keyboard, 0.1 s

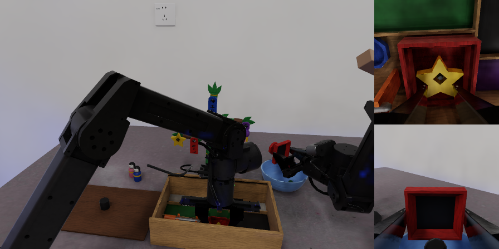R 288 367 679, -53 0 85, 85 -1 53, 62. L 70 446 444, -1 99 -10, 99 0 -14, 28. Camera 478, 0 38 93, 100 0 0

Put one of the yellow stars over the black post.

R> x10 L> r1 x9
